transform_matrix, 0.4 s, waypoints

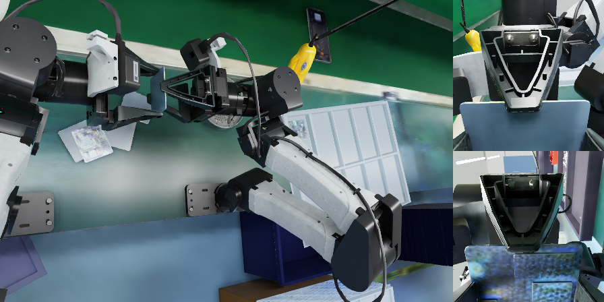R 169 -2 221, -1 100 0, -2 0 -100, 57. L 167 16 223, -1 -100 -1, -100 1 2, 65. Camera 4 196 702, 13 -53 -84, -8 -85 53
right matrix: 1.000 -0.023 -0.006 0.169 0.006 -0.004 1.000 -0.002 -0.023 -1.000 -0.003 0.221; gripper: 0.057
left matrix: 0.018 -1.000 -0.011 0.167 -0.008 0.011 -1.000 0.016 1.000 0.018 -0.007 0.223; gripper: 0.065

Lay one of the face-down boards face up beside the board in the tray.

right matrix: 1.000 -0.030 -0.007 0.169 0.007 -0.007 1.000 -0.002 -0.030 -1.000 -0.007 0.220; gripper: 0.052
left matrix: 0.009 -1.000 -0.005 0.168 -0.013 0.005 -1.000 0.016 1.000 0.009 -0.013 0.223; gripper: 0.078
